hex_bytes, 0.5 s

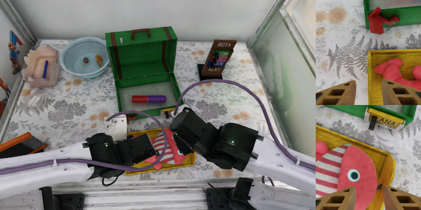R 116 559 199, -15 87 47, 87 -11 48, 29. L -90 600 187, -8 82 56, 99 0 14, 27. Camera 702, 5 88 48, 100 -6 0

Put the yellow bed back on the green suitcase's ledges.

6098A978372D969AA2B1F800800800800800800B62
